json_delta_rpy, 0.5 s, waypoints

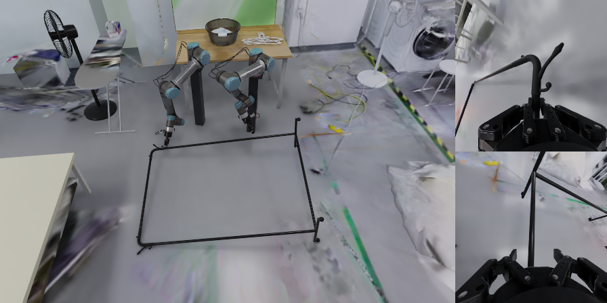R -366 -355 -395, -18 -52 -84, -92 -21 33, 88. L -568 474 -586, -59 9 -80, 80 16 -57, 22. Camera -2516 -607 1600, 67 16 -72, 22 -98 -1

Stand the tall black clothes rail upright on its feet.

{"right": {"position": {"x": 5.7, "y": -0.9, "z": -24.0}, "rotation": {"roll": -0.8, "pitch": -0.2, "yaw": -2.8}}, "left": {"position": {"x": 0.1, "y": -0.2, "z": -0.1}, "grip": 0.00}}
